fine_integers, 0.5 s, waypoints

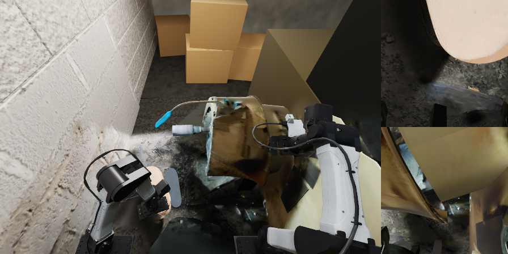R 276 -360 648, 44 -1 -90, -3 -100 0, 98. L 170 159 211, 0 1 -100, 35 -94 -1, 98. Camera -81 0 1170, 66 -2 -75, 0 -100 3
27618,-36048,64817,30555,-450,7065,9820,17007,15950,21081,-30810,-5602,-66,9820

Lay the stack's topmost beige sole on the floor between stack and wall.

27619,-36048,64819,30555,-450,7066,9820,18696,13983,16435,-30864,-5879,79,9820
